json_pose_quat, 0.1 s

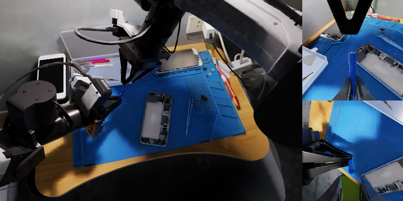R 312 30 139, -29 46 -84, 50 -68 -54, 24. L 281 66 84, 53 -75 -39, -82 -58 1, 7. Camera 53 2 548, 44 -4 -90, -4 -100 3
{"right": {"position": [0.312, 0.030, 0.139], "rotation": [0.273, -0.913, -0.295, 0.071], "gripper": 0.024}, "left": {"position": [0.281, 0.066, 0.084], "rotation": [0.258, 0.740, -0.381, 0.490], "gripper": 0.007}}

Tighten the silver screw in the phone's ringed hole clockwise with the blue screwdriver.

{"right": {"position": [0.306, 0.028, 0.136], "rotation": [0.272, -0.913, -0.289, 0.092]}, "left": {"position": [0.283, 0.068, 0.088], "rotation": [0.255, 0.735, -0.373, 0.506], "gripper": 0.002}}
